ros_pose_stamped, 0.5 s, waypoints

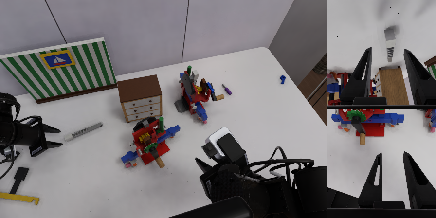R 187 -104 198, 72 23 -65, 31 -95 0, 26. L 406 276 47, 19 -45 -87, 98 15 13, 40. Camera 58 25 663, 51 -13 -85, -26 -97 0
right_pose: {position: {x: 0.1870, y: -0.1036, z: 0.1985}, orientation: {x: -0.897, y: -0.140, z: -0.414, w: 0.065}}
right_gripper: {position: 0.0259}
left_pose: {position: {x: 0.4060, y: 0.2758, z: 0.0472}, orientation: {x: 0.643, y: 0.723, z: -0.111, w: 0.228}}
left_gripper: {position: 0.0395}

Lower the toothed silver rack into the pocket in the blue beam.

right_pose: {position: {x: 0.1871, y: -0.1031, z: 0.1983}, orientation: {x: -0.898, y: -0.141, z: -0.411, w: 0.064}}
right_gripper: {position: 0.0264}
left_pose: {position: {x: 0.4124, y: 0.2845, z: 0.0412}, orientation: {x: 0.608, y: 0.753, z: -0.133, w: 0.214}}
left_gripper: {position: 0.0397}
